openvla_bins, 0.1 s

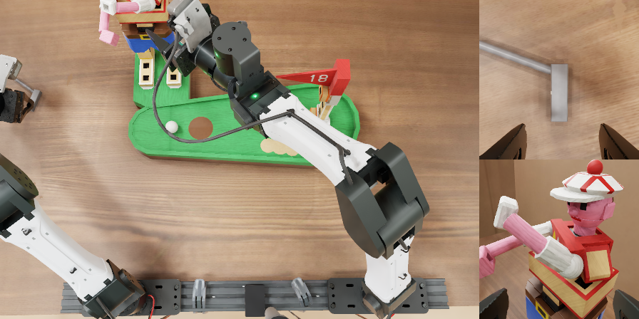R -131 -245 724, -73 -62 27, 67 -73 13, 70. L -500 -130 929, 11 -14 98, 97 24 -7, 50. Camera 907, -1 -28 -96

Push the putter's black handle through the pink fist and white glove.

128 128 128 128 128 128 181 129 127 127 128 128 128 125
